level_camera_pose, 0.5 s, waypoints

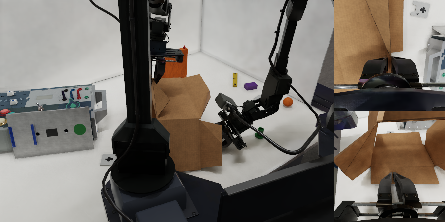R 121 567 666, -80 58 -14, -15 2 99, 0. L -40 407 749, -11 99 -4, -98 -12 -14, 3. Camera 586, 0 56 83, 100 0 0
R530642417420558486485502599000 L490602437489599496402488486003

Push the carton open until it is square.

R530644414420557485483501598000 L490602437489599496402488486000
